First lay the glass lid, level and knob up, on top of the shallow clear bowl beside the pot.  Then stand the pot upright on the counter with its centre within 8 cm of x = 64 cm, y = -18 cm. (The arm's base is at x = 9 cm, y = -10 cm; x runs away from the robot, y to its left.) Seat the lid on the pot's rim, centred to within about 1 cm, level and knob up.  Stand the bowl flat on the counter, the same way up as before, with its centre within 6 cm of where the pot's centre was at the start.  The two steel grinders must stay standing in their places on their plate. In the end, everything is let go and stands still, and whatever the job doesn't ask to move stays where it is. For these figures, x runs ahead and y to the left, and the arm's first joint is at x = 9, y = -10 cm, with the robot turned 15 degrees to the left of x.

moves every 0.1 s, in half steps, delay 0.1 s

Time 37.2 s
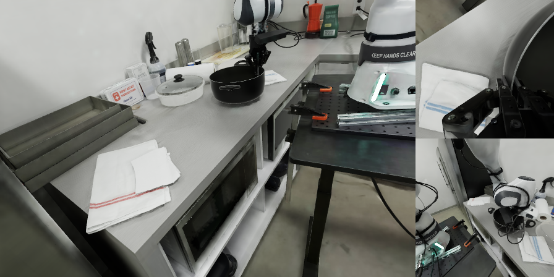C533 R546590507498600497409498459009e576437442

R504478502
R504478502
R504478502
R504478502
R504478502
R504480500
R506486496
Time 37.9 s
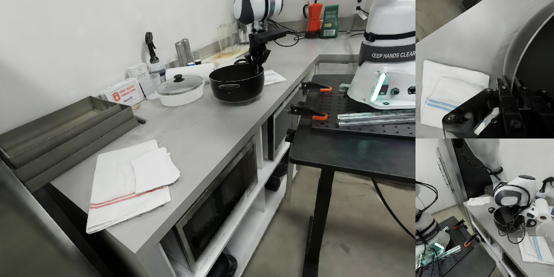C533 R546589508498600499409498459009e576436441

R506492490
R506498488
R504502488
R504504490
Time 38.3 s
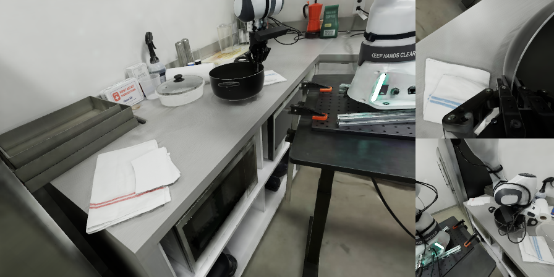C533 R546587508497600499408497460009e577435440

R502504492
R502502494
R500502494
R500502496
